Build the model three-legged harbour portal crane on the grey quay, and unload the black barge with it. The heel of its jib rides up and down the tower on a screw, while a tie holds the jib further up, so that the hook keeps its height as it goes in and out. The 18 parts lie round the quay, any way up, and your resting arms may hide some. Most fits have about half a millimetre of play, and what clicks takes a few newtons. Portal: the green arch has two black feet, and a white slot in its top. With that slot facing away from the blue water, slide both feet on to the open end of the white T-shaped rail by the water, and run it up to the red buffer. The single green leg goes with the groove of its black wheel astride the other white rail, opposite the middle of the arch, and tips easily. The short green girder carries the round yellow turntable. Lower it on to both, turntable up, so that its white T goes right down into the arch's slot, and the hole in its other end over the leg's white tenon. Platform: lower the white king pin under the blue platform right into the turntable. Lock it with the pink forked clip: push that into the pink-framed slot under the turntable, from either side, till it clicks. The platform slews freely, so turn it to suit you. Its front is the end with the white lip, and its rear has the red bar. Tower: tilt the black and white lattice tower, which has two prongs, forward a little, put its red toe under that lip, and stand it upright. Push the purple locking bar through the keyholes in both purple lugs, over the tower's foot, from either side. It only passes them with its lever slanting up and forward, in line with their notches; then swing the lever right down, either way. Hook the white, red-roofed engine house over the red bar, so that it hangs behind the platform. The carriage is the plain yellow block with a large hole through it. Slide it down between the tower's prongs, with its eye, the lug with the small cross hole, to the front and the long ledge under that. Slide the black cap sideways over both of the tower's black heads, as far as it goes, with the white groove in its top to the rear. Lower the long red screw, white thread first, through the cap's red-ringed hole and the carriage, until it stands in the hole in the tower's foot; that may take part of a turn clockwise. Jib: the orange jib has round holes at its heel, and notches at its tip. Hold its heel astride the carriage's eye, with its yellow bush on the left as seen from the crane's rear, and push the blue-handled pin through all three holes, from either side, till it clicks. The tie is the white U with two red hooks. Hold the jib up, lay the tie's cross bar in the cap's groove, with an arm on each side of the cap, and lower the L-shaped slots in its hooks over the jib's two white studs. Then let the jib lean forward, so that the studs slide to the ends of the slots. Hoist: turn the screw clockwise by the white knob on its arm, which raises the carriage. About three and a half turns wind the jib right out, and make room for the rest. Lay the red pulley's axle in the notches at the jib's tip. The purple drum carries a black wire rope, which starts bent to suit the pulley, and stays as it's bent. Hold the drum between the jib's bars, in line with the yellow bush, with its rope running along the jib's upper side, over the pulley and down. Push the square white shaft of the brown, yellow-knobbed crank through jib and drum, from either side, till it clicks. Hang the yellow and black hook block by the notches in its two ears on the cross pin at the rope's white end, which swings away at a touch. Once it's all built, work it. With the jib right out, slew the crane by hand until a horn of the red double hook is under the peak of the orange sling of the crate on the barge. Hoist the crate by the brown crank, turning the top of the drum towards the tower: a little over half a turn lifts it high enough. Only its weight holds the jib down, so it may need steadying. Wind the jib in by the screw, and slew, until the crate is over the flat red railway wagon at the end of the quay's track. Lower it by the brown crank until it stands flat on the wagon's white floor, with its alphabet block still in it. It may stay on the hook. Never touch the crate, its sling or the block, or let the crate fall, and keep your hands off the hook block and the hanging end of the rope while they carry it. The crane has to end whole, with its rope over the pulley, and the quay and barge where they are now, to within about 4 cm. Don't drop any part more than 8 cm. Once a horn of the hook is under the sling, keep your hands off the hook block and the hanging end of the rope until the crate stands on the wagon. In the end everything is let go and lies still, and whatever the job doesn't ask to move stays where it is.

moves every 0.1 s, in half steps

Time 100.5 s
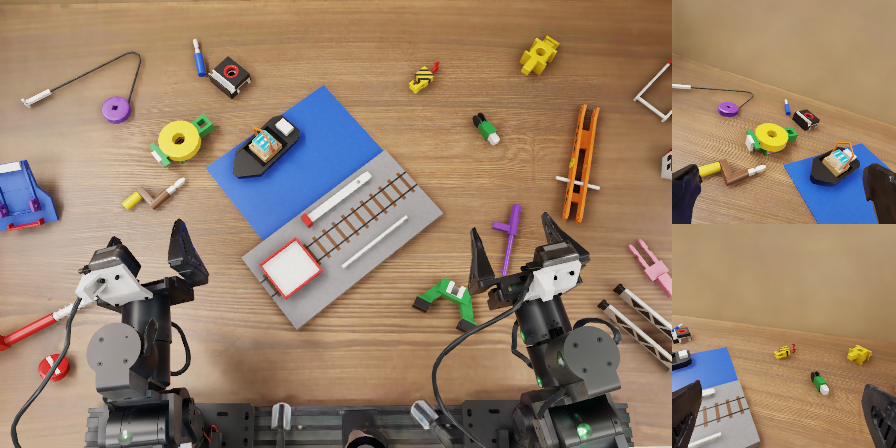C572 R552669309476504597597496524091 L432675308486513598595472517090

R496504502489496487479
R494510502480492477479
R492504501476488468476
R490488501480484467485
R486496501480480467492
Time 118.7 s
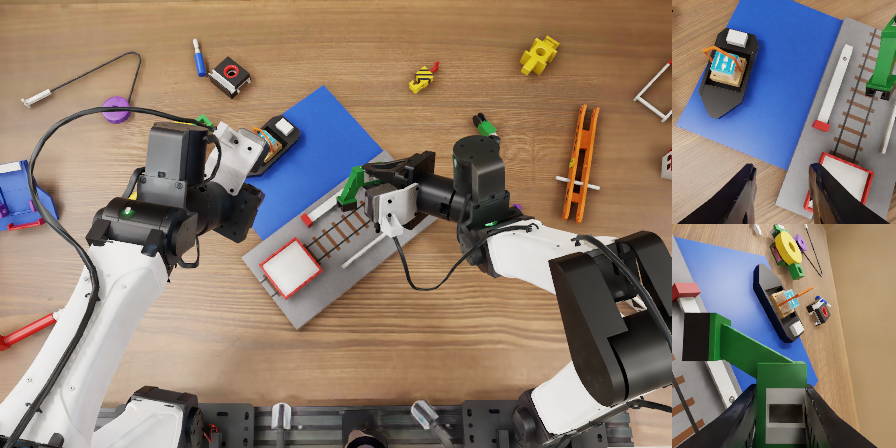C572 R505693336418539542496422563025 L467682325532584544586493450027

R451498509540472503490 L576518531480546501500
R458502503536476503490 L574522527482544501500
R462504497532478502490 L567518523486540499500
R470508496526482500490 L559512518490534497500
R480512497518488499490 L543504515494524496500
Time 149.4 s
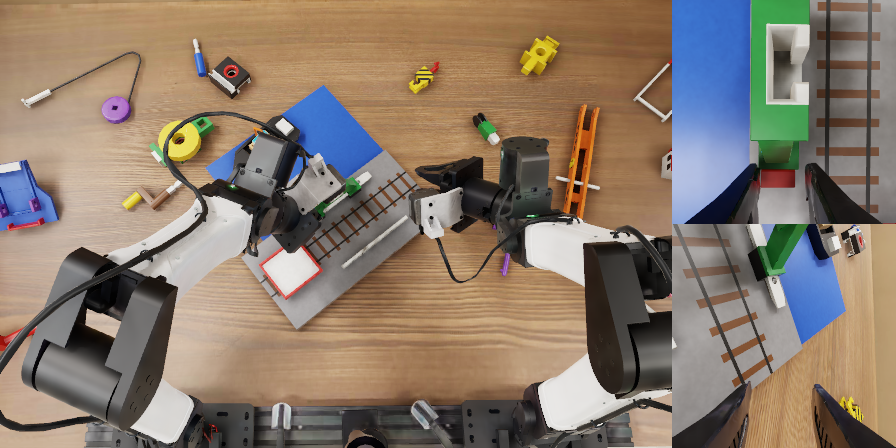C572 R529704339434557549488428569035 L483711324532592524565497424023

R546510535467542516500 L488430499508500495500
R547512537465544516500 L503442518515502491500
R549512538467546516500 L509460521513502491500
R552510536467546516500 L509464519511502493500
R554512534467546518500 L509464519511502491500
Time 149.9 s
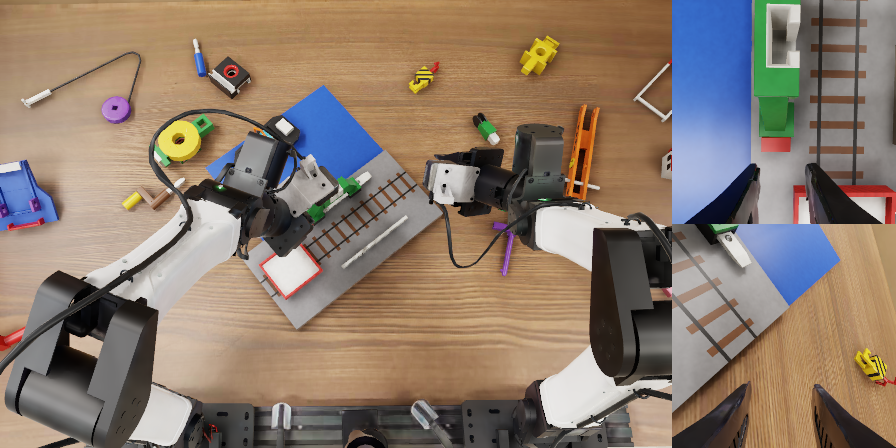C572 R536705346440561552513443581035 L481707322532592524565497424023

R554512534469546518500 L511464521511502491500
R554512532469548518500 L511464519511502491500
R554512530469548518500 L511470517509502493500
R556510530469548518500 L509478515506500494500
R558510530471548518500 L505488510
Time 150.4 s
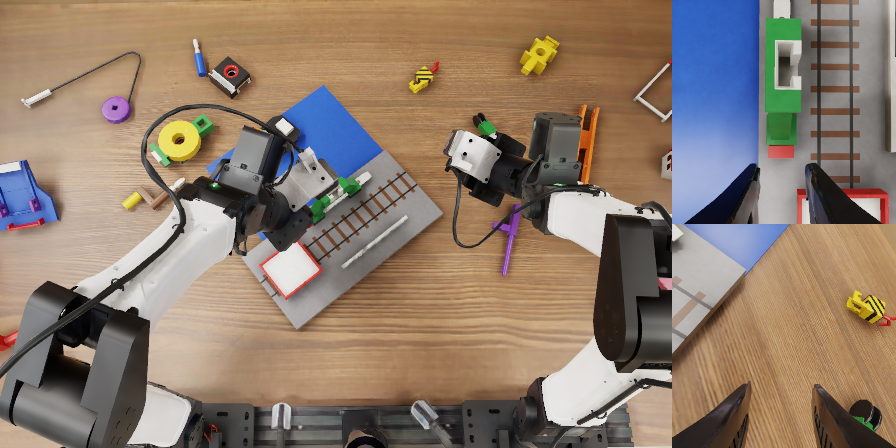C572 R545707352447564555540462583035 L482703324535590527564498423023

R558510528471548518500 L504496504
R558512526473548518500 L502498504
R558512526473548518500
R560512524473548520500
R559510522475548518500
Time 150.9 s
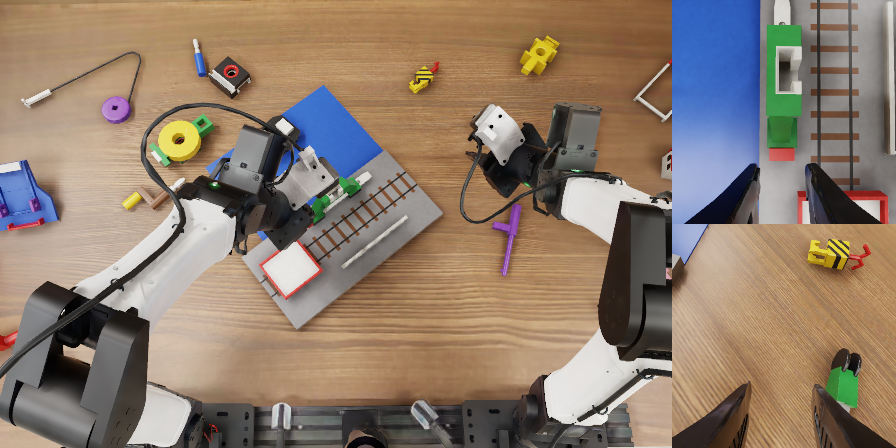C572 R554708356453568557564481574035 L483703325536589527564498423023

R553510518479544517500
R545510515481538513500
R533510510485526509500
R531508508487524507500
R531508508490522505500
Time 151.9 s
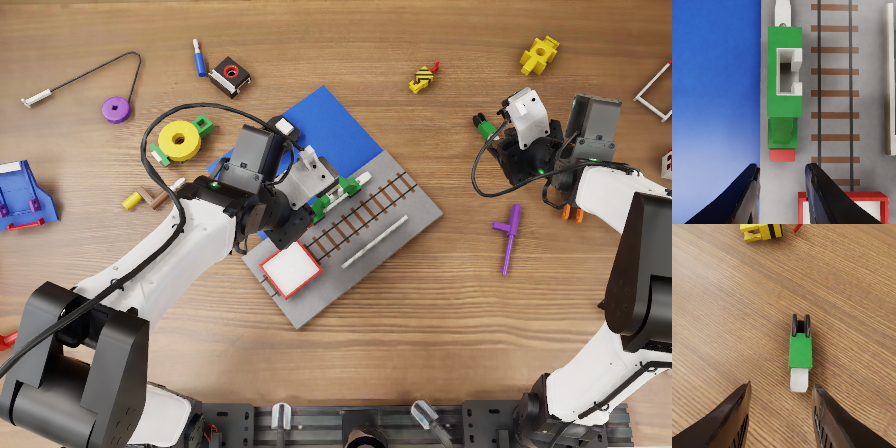C572 R562709359460571558582500557035 L483703325536589528564498423023

R520508503496512500500
R518508503496510498500
R516508501498508498500
R516508501498508498500
R514506501498506498500
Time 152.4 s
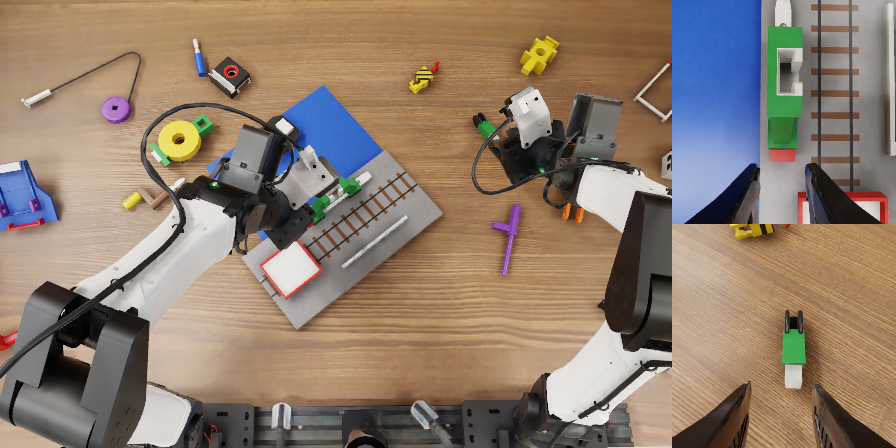C572 R564709359462572558584501554035 L483703325536589528564498424023

R510506501
R504502500
hold
hold
hold
R491508515
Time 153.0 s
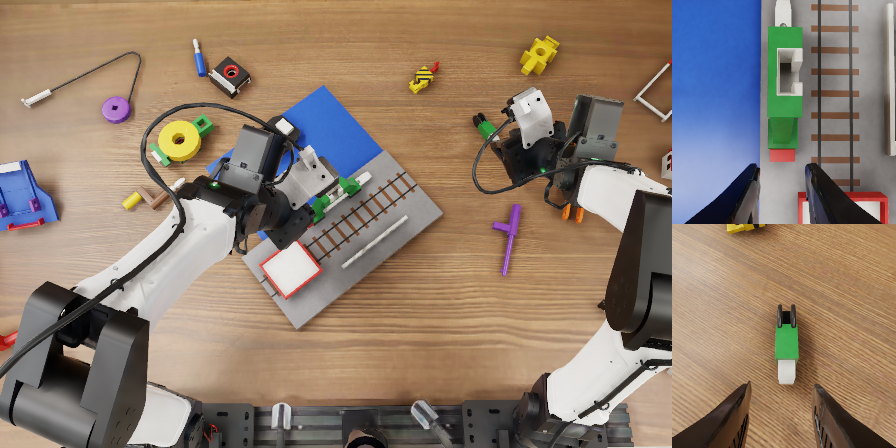C572 R565710360463572559585500553035 L483703325536589528564498424023

R484516525
R480520529
R478518527
R474510524
R477508520
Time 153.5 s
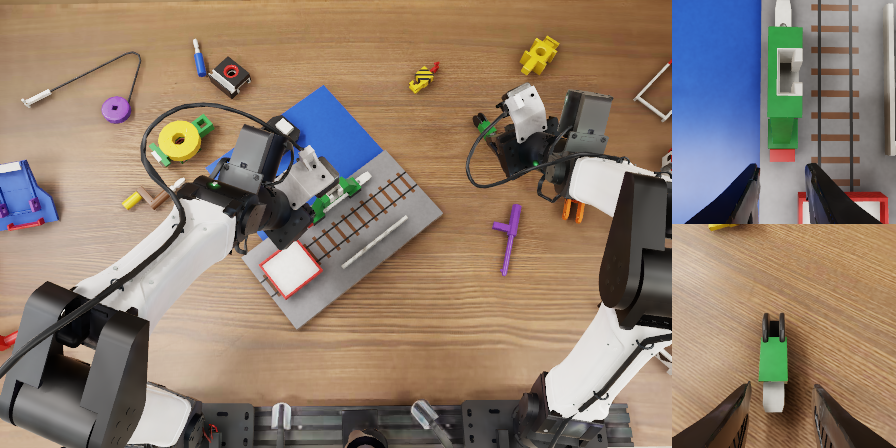C572 R564714364464572559586501551035 L483703325536589528564498424023

R479506517
R479506517
R479506517
R477508514
R479506513
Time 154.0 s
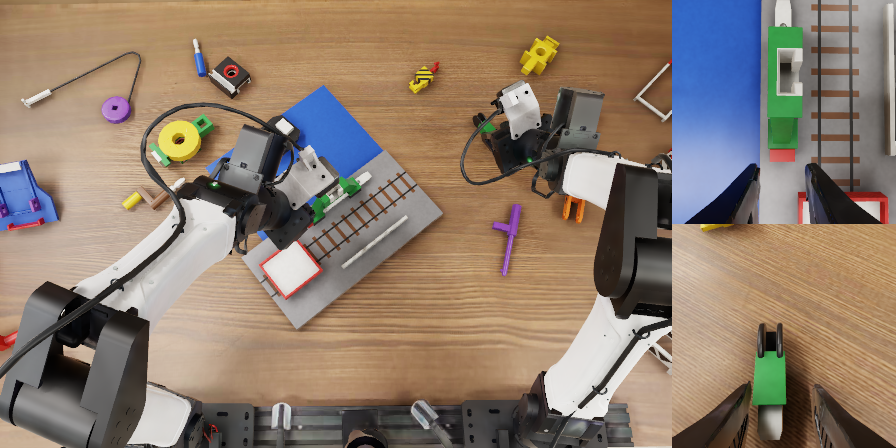C572 R563716367464572559586501551035 L483703325536589528564498424023

R481504509
R483498507
R483496507
R483496507
R484496505
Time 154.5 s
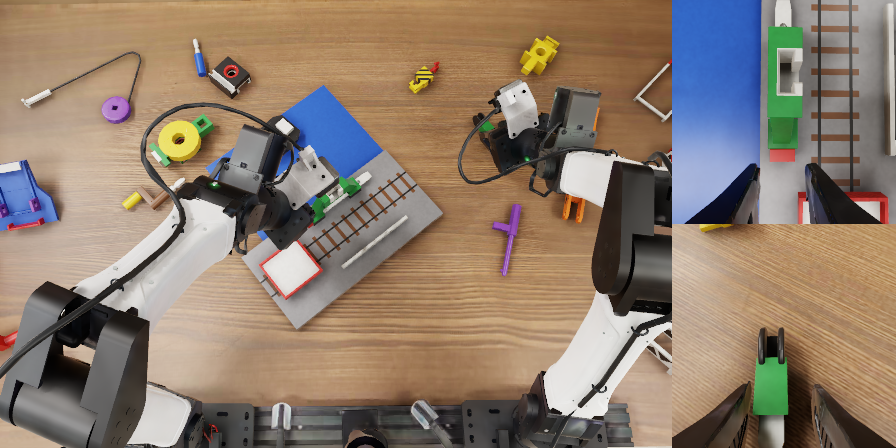C572 R562717367464572559586500552035 L483703325536589528564498424023

R486498503
R492500501
hold
hold
hold
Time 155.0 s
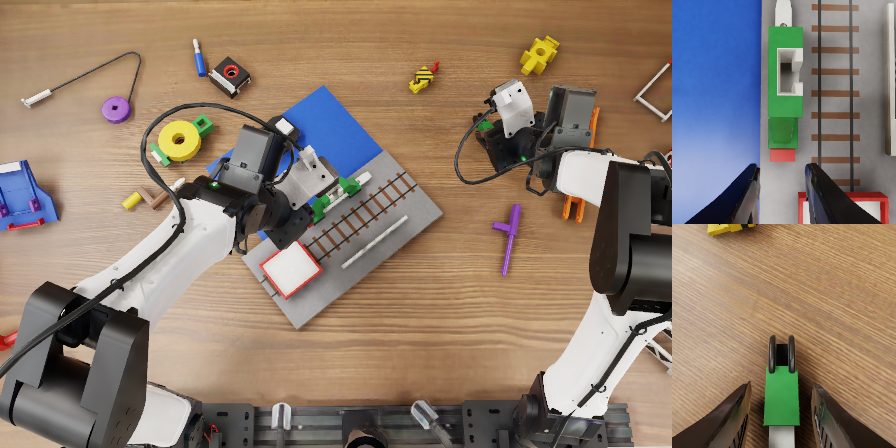C572 R560717368463572559585500553035 L483703325536589528564498424023

R500498500502498500465
R500500500502498500465
R500500500500498502485
R500500498500498502485
R500500498500498502485
R500482498
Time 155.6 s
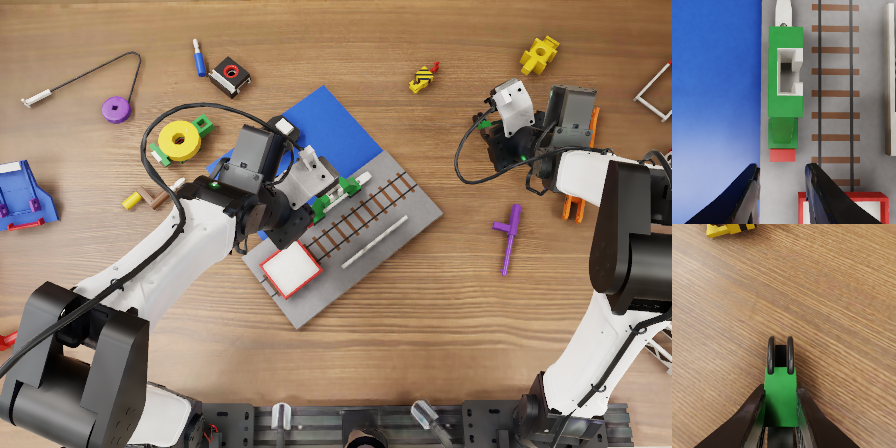C572 R560717368463572559585500553016 L483703325536589528564498424023

R498464498
R498448498
R500432500
R500434506508500501490
R501440512512500499490
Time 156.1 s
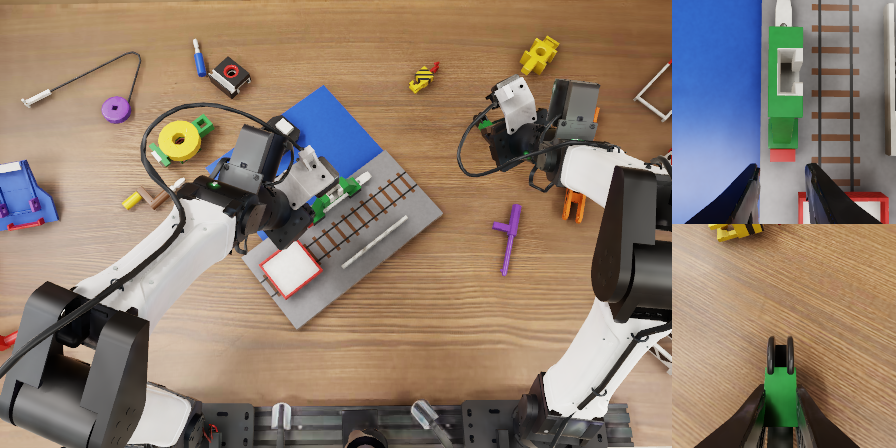C572 R560713367463574556585503553016 L483703325536589528564498424023

R501454510510500499490
R502462506508500501490
R502464506506500500490
R502464506506500500490
R502466506508500501490
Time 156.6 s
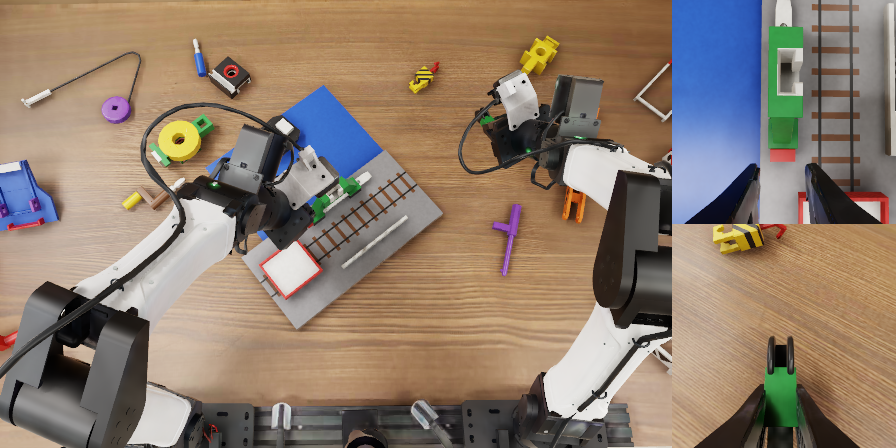C572 R560710367463573558585501553016 L483703325536589528564498424023

R502476506
R500492502
hold
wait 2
R479502490487502509490 L505508490489500491500
R457502481475506518490 L511518481479498480500
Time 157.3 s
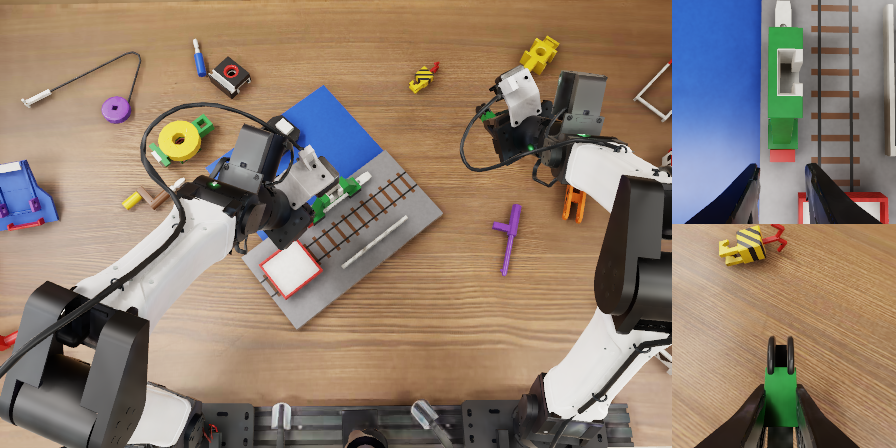C572 R559708367462573556585504552016 L483703325537589527565496424023

R446498476464512526490 L516522473470496470500
R438492476464514530490 L519524463464496465500
R440486476462516529490 L523520460462496463500
R442486472460518529490 L523518454461496461500
R444482470460520525490 L523514452459496459500
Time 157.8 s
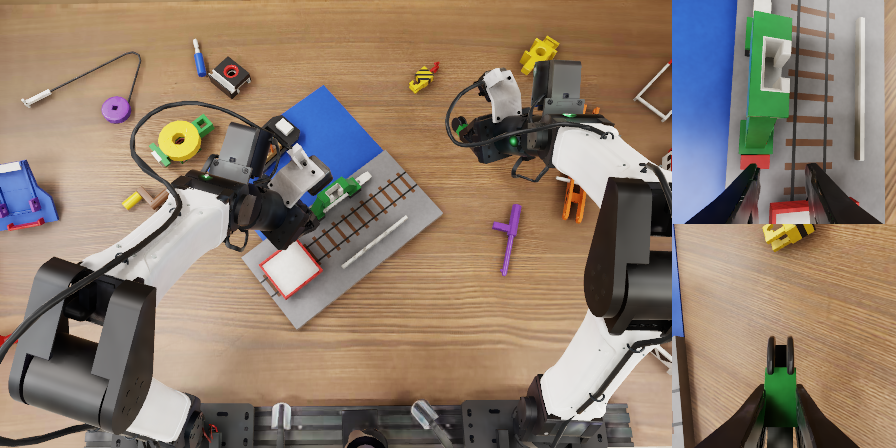C572 R548707361453579539586531540016 L485706322552584514565472429023

R444482466458520525490 L521512451457494459500
R447478462456522521490 L522510449457494459500
R449474462457524517490 L520506449457494459500
R451474460457524515490 L518500449457494457500
R453474461457524513490 L516498449455494457500
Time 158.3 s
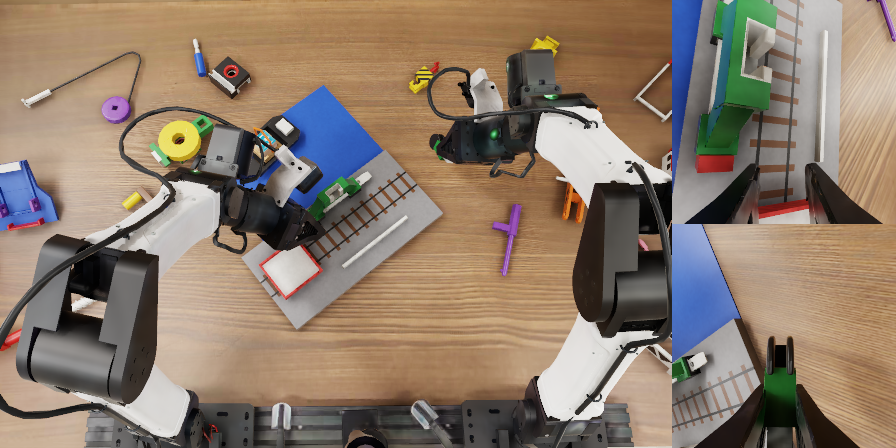C572 R538704351448583519585550516016 L488706318570572502559445441023

R455478461457524511490 L515496451455492457500
R453480459457524511490 L515492453457492457500
R453486457455526509490 L511494459466494468500
R455492455453526509490 L509498463473498478500
R455496455453526507490 L506502466481500487500
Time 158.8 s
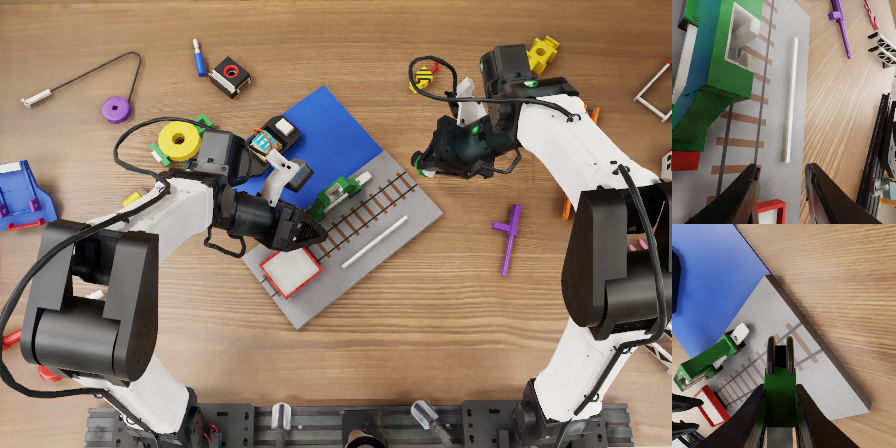C572 R530700342445583503583555488016 L489704316581559495550427453023

R457502453451526507490 L504506468483500489500
R457510451448524504490 L502506470485500491500
R457516449446524504490 L500508472486500493500
R457526451446524502490 L500508478488500495500
R460532447444524500490 L499504486492500497500
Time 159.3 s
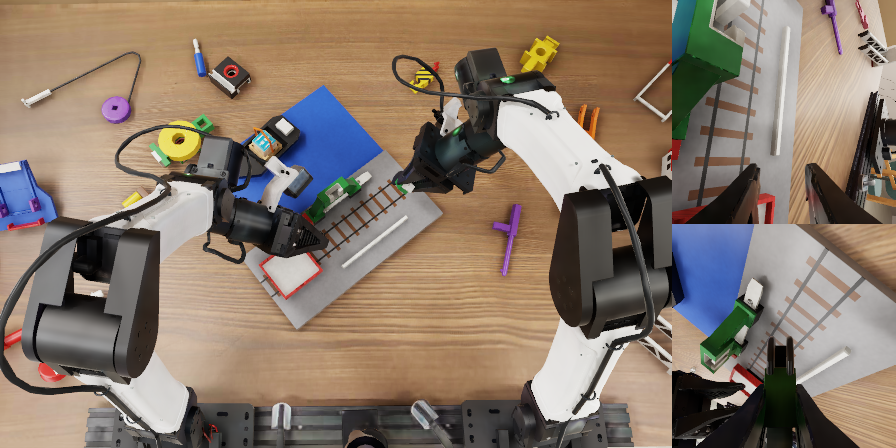C572 R522699333441580487577550461016 L490705313583555492547423457023

R462532445442524496490 L501502492
R464528445442524494490
R468526448443524490490
R470524448445524488490
R479524462459518491490
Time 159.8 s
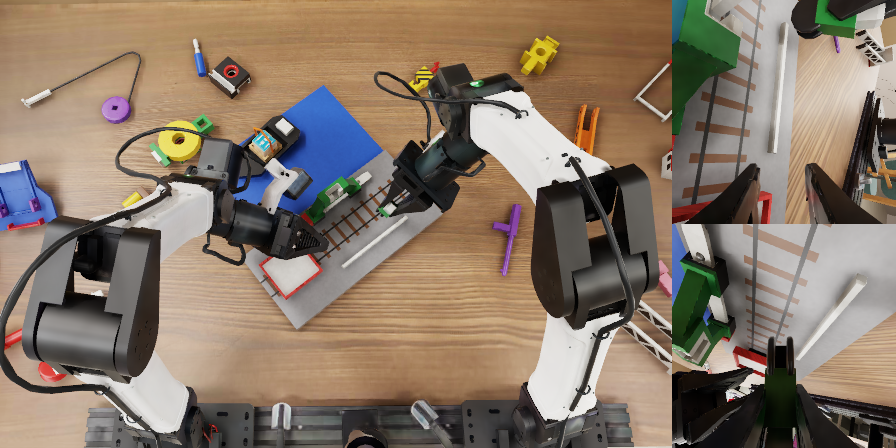C572 R515700324441575471572532438016 L490705312583555492547422458023

R480522465463516489490
R484522465463514489490
R485524463461514489490
R488524471469510490490
R490522473473508490490
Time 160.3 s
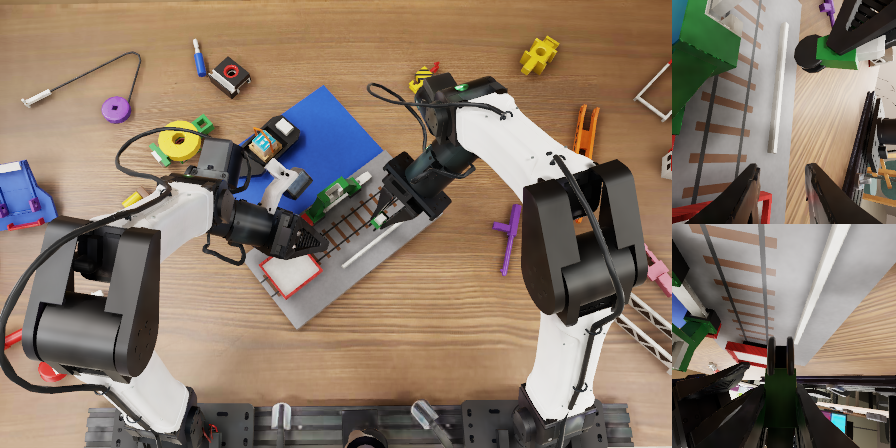C572 R512700319442572463567518428016 L490705312583555492547422458023

R490520475475508490490
R490520473473508490490
R490522471473506490490
R492522471473506490490
R494522475475506490490
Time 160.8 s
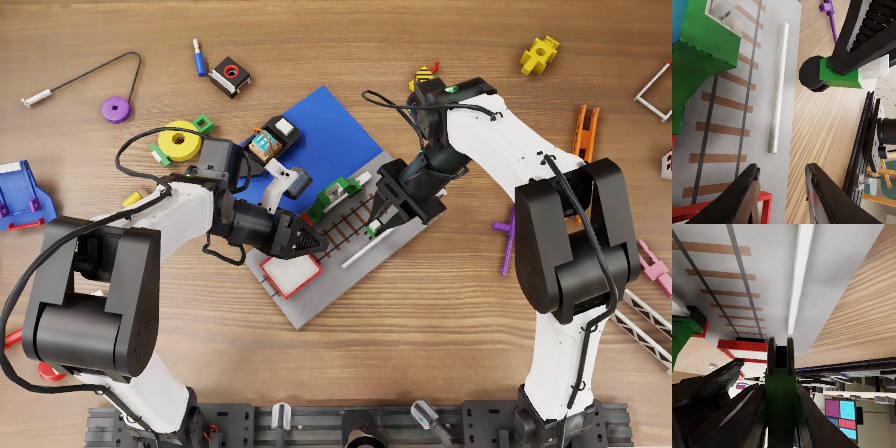C572 R511700316443571458565508424016 L490705312583555492547422458023

R495522482480504493490
R497522486484502495490
R499522486486500495490
R499522486488500495490
R499522486488500495490
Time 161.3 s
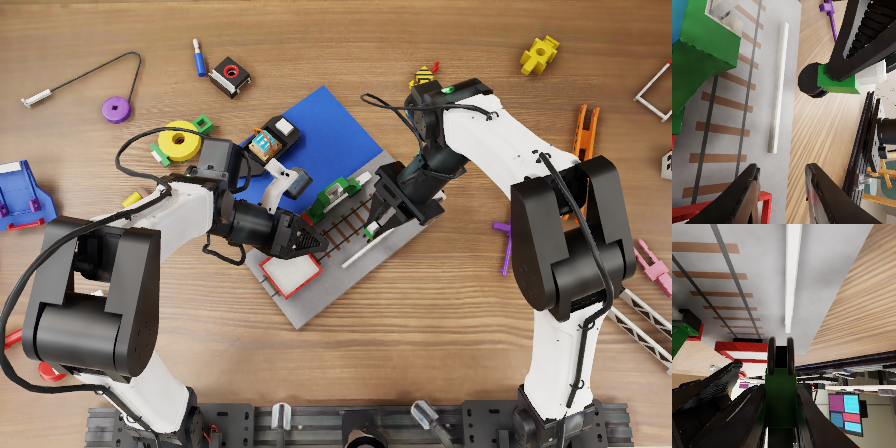C572 R510701315443570456564504423016 L490705312583555492547422458023

R501518488490500495490
R501512490494500498490
R502504494
R502502496
R502502496
R502502496
R502502496
R502502496
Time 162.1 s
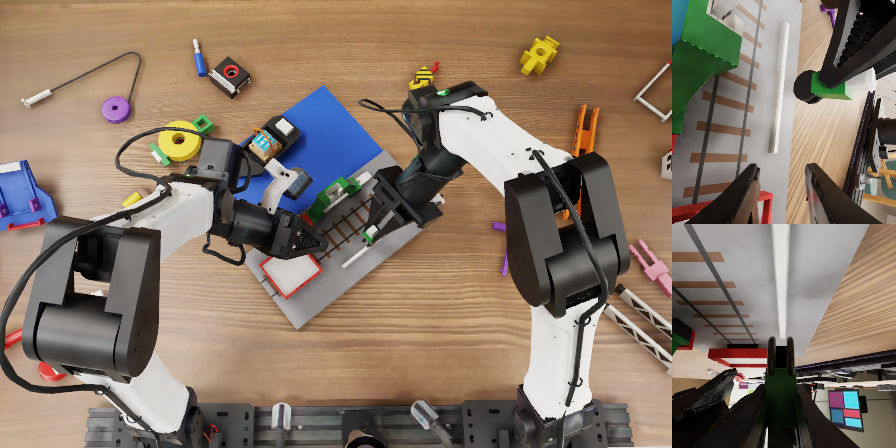C572 R510703314444569454564501423016 L490705312583555492547422458023

R502502496
hold
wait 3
R500506502
R500512502
R500516504
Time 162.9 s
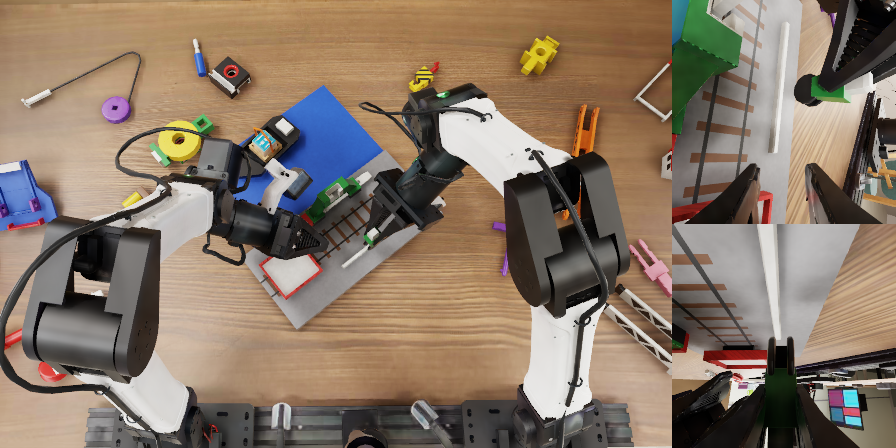C572 R510703313444569454564499423016 L490705312583555492547422458023

R500518506
R500522506
R502522506
R502516504
R502510504
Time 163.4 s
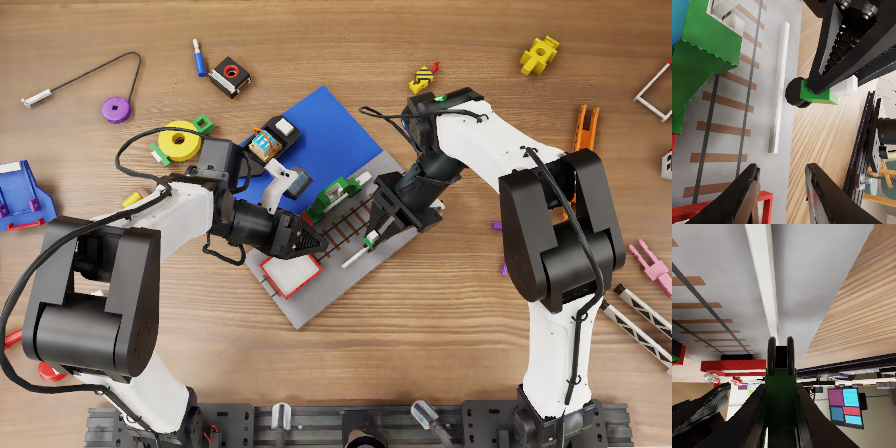C572 R510706313444568453564499423016 L490705312583555492547422458023

R500506506
R500506506
R500506506
R502506504
R502504504
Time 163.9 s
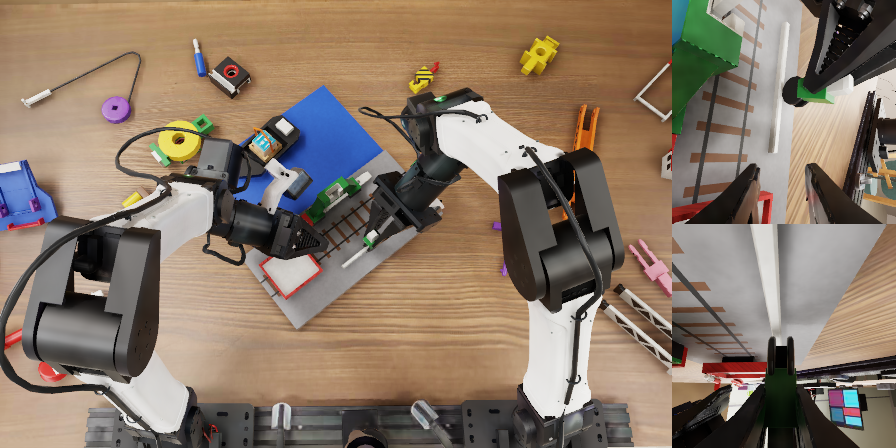C572 R510706313444569453564499423016 L490705312583555492547422458023

hold
hold
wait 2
R498500504504500500490
R496500506506498500490
R498498504
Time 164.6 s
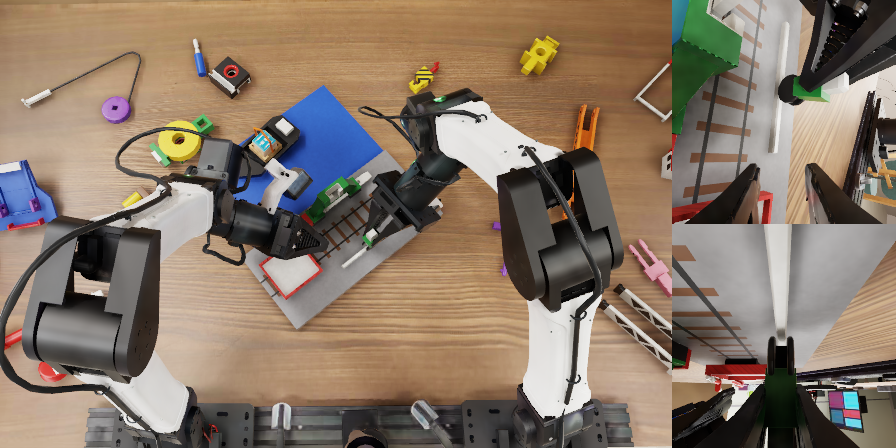C572 R510707314444569454564500423016 L490705312583555492547422458023

hold
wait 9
R500496502
R500496502
R498500502
R498502502
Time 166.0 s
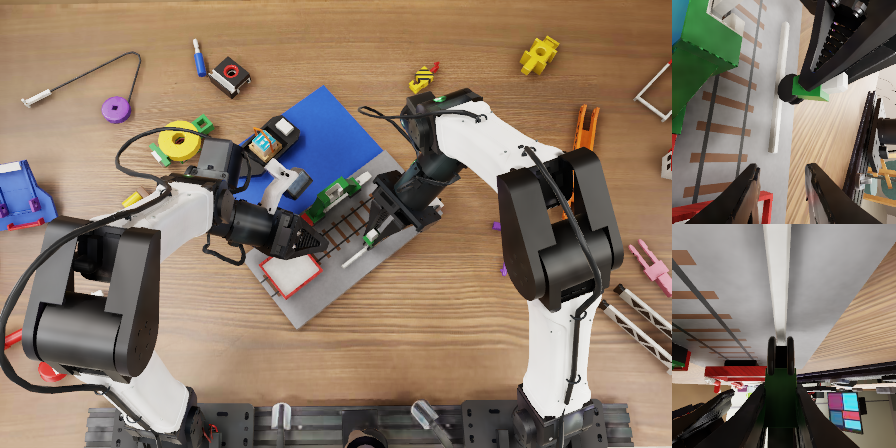C572 R510707314444569454564501423016 L490705312583555492547422458023

R498504500
R500506498
R500508496
R500512496498498500490
R500510496
R500510496
R500510496
R500510496
R500510496
R500510496
R500510496
R500510496
R500510496
R500510498
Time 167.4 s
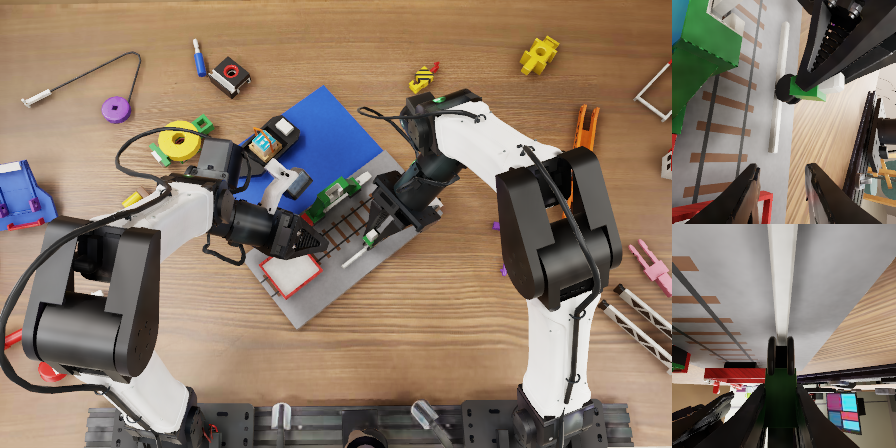C572 R510708314445569454565501424016 L490705312583555492547422458023

R498506498
hold
hold
R500500500500500500514
R500500500500500500510
R500500500500500500507
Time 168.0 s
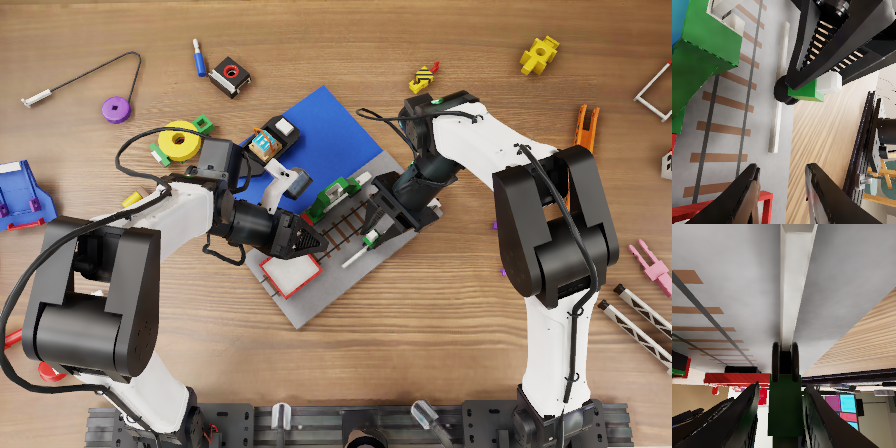C572 R510709315445569454565502424026 L490705312583555492547422458023

R502494496
R502492498
R502494500
R502494500
R502494500
R502494500
R502494500
R502494500
R502494500
R502494500
R500494500
R500494502
R500494502
R500494502
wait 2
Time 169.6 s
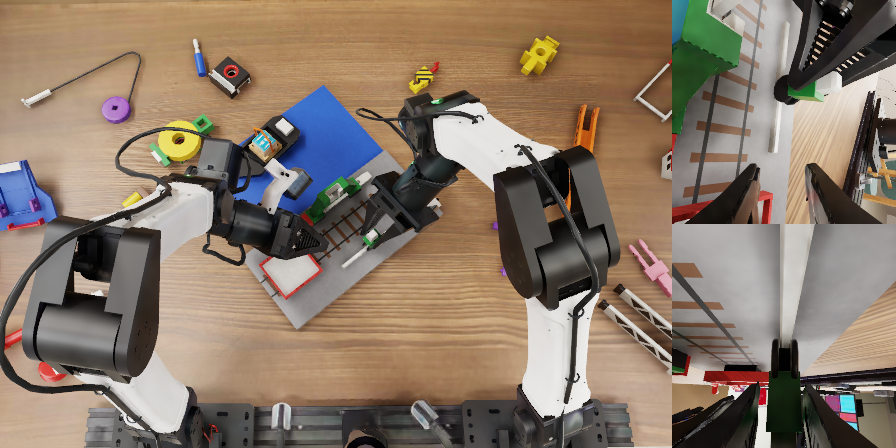C572 R510709315444570454565502424025 L490705312583555492547422458023

hold
hold
R506494504 L484500527507498509518
R513488511 L466498552513494519518
R515484515 L457496575518492523509
R522472532 L448494591524494528519
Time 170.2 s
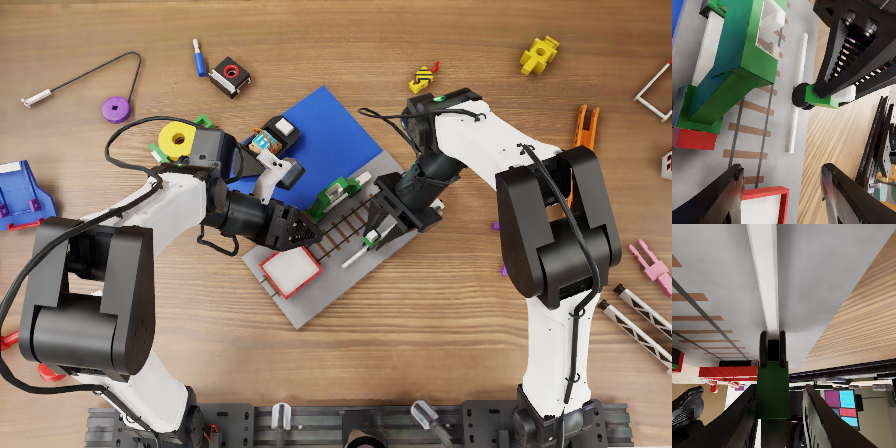C572 R511707314445569452565499424025 L485704318579561496554427458046

R529464538506500502500 L442496588524494532519
R531464542508500503500 L438502584522494532509
R522480534508498503500 L432500581520496533510
R512494523508498501500 L428498579520496535510
R505502514 L426494579520496535505
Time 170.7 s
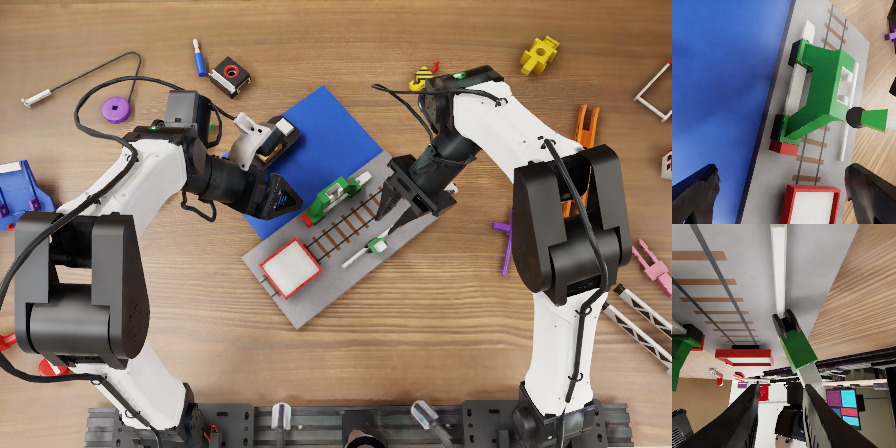C572 R515701318444569454564500423025 L474702331566575506568443454069

R505504512 L421496575520496535505
R503502512 L417502570517496537500
R503502512 L415506568515496537500
R503504510 L411510564513496539508
R504504506 L407514564511496539508
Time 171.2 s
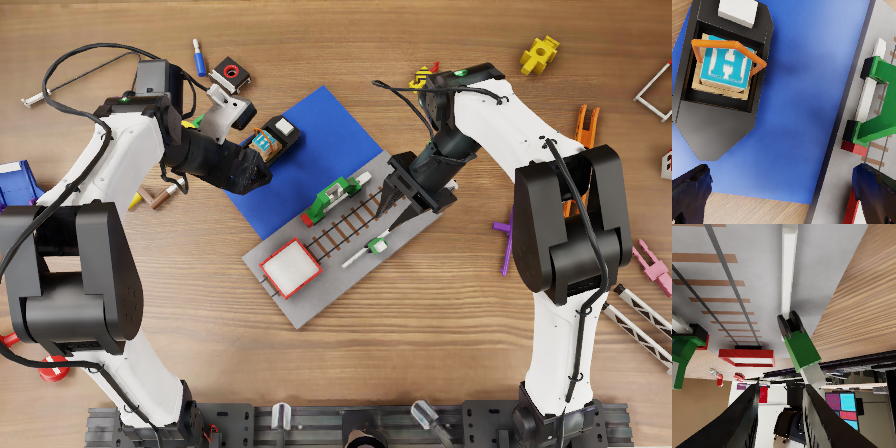C572 R515701319444570455565502424025 L459702342549586514580462453080

R504506502 L406516560509496539500
R502506500 L429514545508498529500
R500506498 L427512541508500529508
R500506498 L421510543506498530508
R500506498 L412508548508498535500
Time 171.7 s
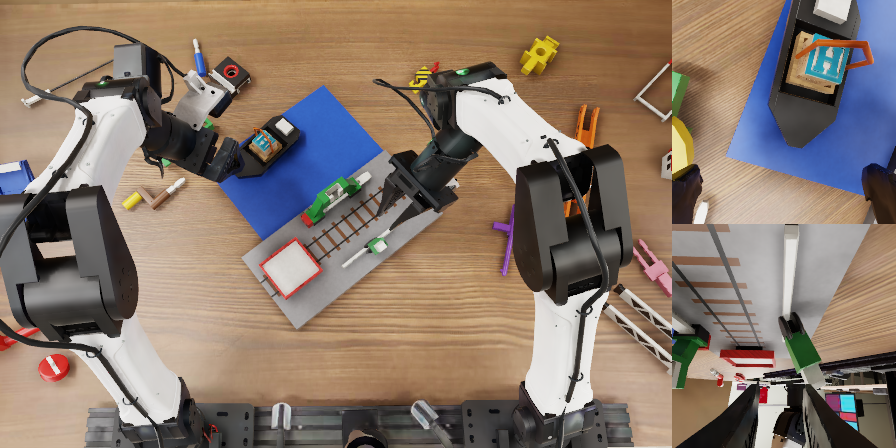C572 R515701320444570455565503424025 L446704349533593518586478454089

R500506498 L427508539506498528500
R500504498 L434506531504498526500
R500504498 L440504528502498524500
R500504500 L442504528502498522500
L446504526503500520500
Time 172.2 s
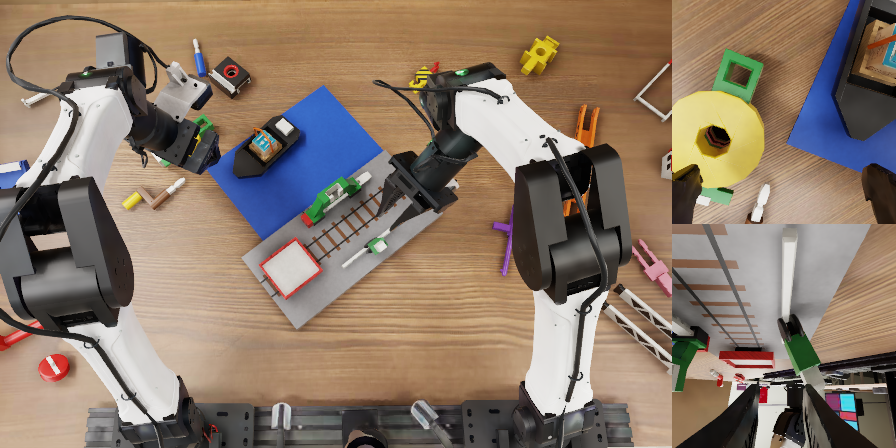C572 R516701319445570455565502424025 L436705353521596520589490456089

L452504525503500516500
L460504521501500514500
L465502520501500512500
L466502522501500512500
L464502522503498512500
